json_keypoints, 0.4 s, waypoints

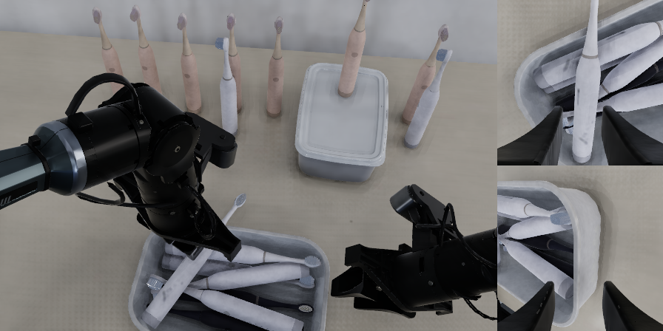R 238 -143 97, 5 64 -77, -6 -77 -64, 34. L 274 63 125, 0 -3 -100, -50 -87 3, 30. Camera -3 -40 727, 54 5 -84, 9 -100 0
{"right": {"points": [232.1, -220.0, 188.9, 239.2, -122.6, 114.0, 236.2, -164.2, 79.3]}, "left": {"points": [273.8, 67.0, 244.7, 261.6, 41.8, 125.4, 286.4, 84.9, 124.1]}}

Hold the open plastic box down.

{"right": {"points": [237.6, -192.8, 157.7, 244.4, -98.7, 80.1, 241.9, -133.7, 50.9]}, "left": {"points": [273.7, 67.2, 244.7, 261.2, 41.8, 125.4, 286.2, 85.4, 124.1]}}
